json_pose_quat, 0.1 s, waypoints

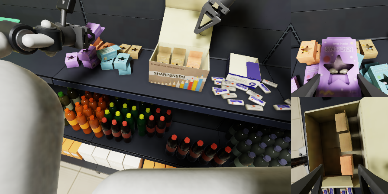R 570 -130 191, 5 49 -87, 90 -40 -17, 51. L 603 266 155, 88 -32 -36, -36 -93 -4, 44. Base. Camera 67 58 386, 69 -1 -73, -1 -100 0
{"right": {"position": [0.570, -0.130, 0.191], "rotation": [0.200, -0.821, -0.512, -0.157], "gripper": 0.051}, "left": {"position": [0.603, 0.266, 0.155], "rotation": [0.089, 0.808, -0.161, 0.559], "gripper": 0.044}, "base": [0.000, 0.000, 0.000]}

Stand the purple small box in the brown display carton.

{"right": {"position": [0.571, -0.128, 0.193], "rotation": [0.216, -0.825, -0.499, -0.153]}, "left": {"position": [0.603, 0.256, 0.160], "gripper": 0.039}}
